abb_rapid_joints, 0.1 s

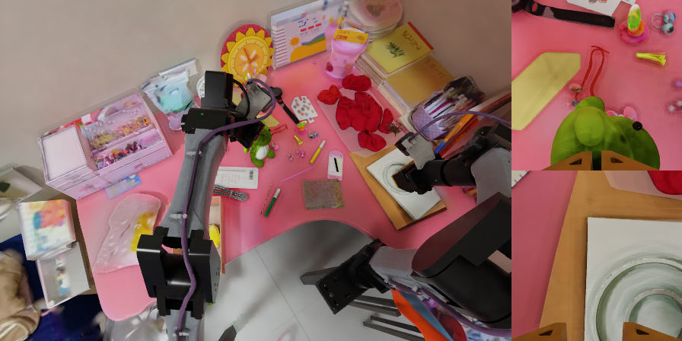R joints -73 82 54 -55 -25 -75, 141 -441 93, 44 2 -90, 6 -100 0, 21. L joints -36 139 130 -47 28 31, 437 -192 131, 14 -67 -73, -97 -23 3, 0. Camera 115 10 702, 34 -21 -92, -52 -85 0
T_ROB_R: MoveAbsJ [-73.0,81.8,53.6,-55.0,-25.2,-74.6], vmax, fine, tool0;
T_ROB_R: g_MoveTo 21.4;
T_ROB_L: MoveAbsJ [-36.1,138.8,130.4,-46.6,27.5,31.2], vmax, fine, tool0;
T_ROB_L: g_MoveTo 0.0;

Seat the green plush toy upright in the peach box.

T_ROB_R: g_MoveTo 21.9;
T_ROB_L: MoveAbsJ [-35.5,136.3,130.0,-49.6,27.1,32.3], vmax, fine, tool0;
T_ROB_L: g_MoveTo 39.0;
